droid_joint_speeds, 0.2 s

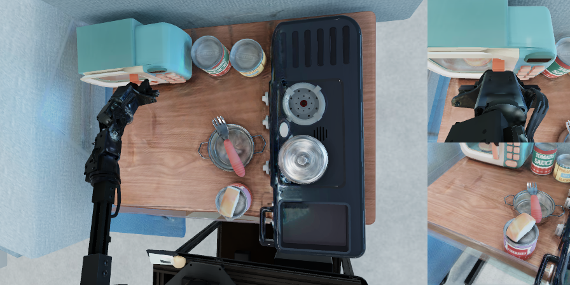R joints 16 19 6 -18 22 25, 453 117 96, 66 6 -75, 9 -100 1, 18. Camera 358 -236 739, -2 29 -96, 4 -96 -29

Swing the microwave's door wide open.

[0.07, -0.06, 0.11, -0.47, 0.07, 0.63, 0.92]
